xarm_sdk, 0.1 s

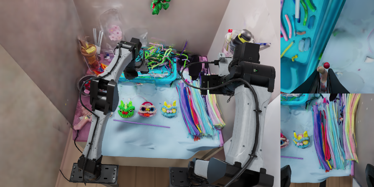R 276 -262 314, 46 2 -89, 1 -100 -1, 97. L 487 92 95, 14 7 -99, -94 -30 -15, 12. Camera -106 1 860, 54 3 -84, 4 -100 -1
right.set_servo_cartesian([276.3, -261.7, 313.6, -179.2, -27.7, 0.1])
right.set_gripper_position(841)
left.set_servo_cartesian([486.7, 91.9, 95.4, -171.2, 1.3, -72.4])
left.set_gripper_position(107)

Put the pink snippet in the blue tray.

right.set_servo_cartesian([276.2, -261.6, 313.5, -179.2, -27.6, 0.1])
right.set_gripper_position(850)
left.set_servo_cartesian([530.4, 107.8, 109.1, -162.8, -3.0, -80.1])
left.set_gripper_position(0)
